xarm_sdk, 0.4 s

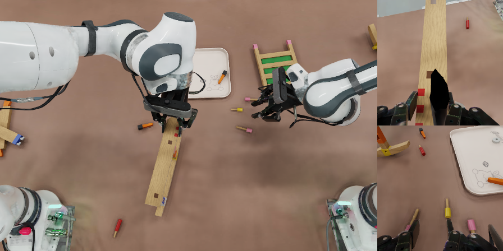R 336 -212 62, -1 67 -74, 100 -7 -7, 42. L 219 75 186, -48 11 -87, 23 97 -1, 44. Camera -82 7 1034, 35 2 -94, -1 -100 -2
right.set_servo_cartesian([335.7, -211.5, 62.2, -174.7, -41.6, 82.8])
right.set_gripper_position(417)
left.set_servo_cartesian([219.3, 75.1, 185.8, -179.6, -29.6, 166.2])
left.set_gripper_position(436)

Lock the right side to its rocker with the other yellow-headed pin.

right.set_servo_cartesian([358.3, -205.6, 54.5, -180.0, -45.2, 86.8])
right.set_gripper_position(418)
left.set_servo_cartesian([218.3, 74.9, 186.0, -179.6, -29.8, 166.1])
left.set_gripper_position(38)
